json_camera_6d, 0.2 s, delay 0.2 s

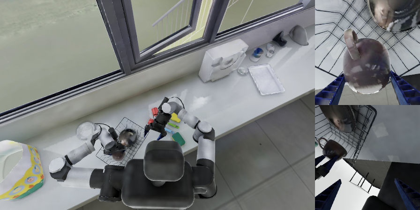R -47 239 1162, -49 76 42, 86 36 36, 102. L -292 352 1170, 5 53 84, 97 -21 7, 83. Camera 1326, -2 -44 -90
{"right": {"position": [-0.047, 0.239, 1.162], "rotation": [-0.126, -0.540, 0.832, 0.862, 0.356, 0.361], "gripper": 0.102}, "left": {"position": [-0.292, 0.352, 1.170], "rotation": [-0.219, -0.818, 0.532, 0.974, -0.214, 0.072], "gripper": 0.083}}

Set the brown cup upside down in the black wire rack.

{"right": {"position": [0.021, 0.263, 1.190], "rotation": [-0.450, -0.623, 0.640, 0.878, -0.178, 0.445], "gripper": 0.098}, "left": {"position": [-0.292, 0.358, 1.182], "rotation": [-0.220, -0.816, 0.534, 0.974, -0.213, 0.075], "gripper": 0.060}}
